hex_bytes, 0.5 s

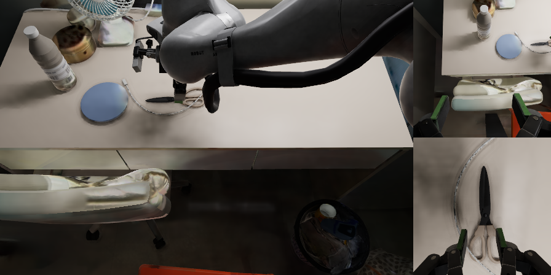R -87 655 483, -14 99 -3, -6 2 100, 46. L -449 301 265, -1 86 50, 100 1 0, 90. Camera 1445, -1 89 46, 100 1 0

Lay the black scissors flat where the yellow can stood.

8007FE8038068037F47D0800800800800800800023
